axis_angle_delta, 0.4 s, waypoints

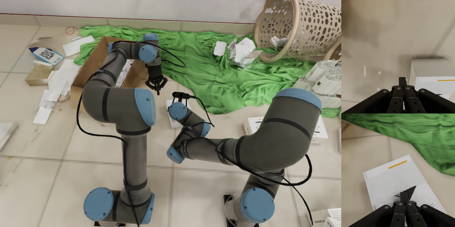R 503 -22 96, 55 -9 -83, -18 -98 -1, 1. L 604 105 128, -39 -10 -91, 24 -97 0, 0. Camera -105 25 1048, 53 1 -85, 1 -100 0

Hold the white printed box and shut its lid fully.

right position: -0.1 0.0 0.4; rotation: -0.99 0.11 0.04 0.3; gripper: 4.1
left position: -0.5 1.3 1.4; rotation: 0.26 -0.54 0.80 0.1; gripper: 0.0
